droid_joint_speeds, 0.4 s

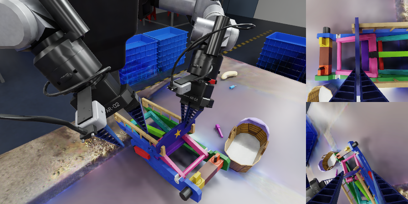R joints -74 -79 55 -108 -88 58 -8, 478 -176 241, 48 31 -82, -40 -76 -52, 63. L joints -76 49 -62 -85 91 60 130, 463 23 144, 13 -50 -85, -99 -3 -14, 8. Camera 720 -321 550, -61 51 -60, 64 77 0

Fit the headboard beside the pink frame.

[0.00, 0.00, 0.00, 0.00, 0.00, 0.00, 0.00, 0.39, 0.02, -0.02, -0.01, 0.02, -0.01, -0.02, 0.02, 1.00]
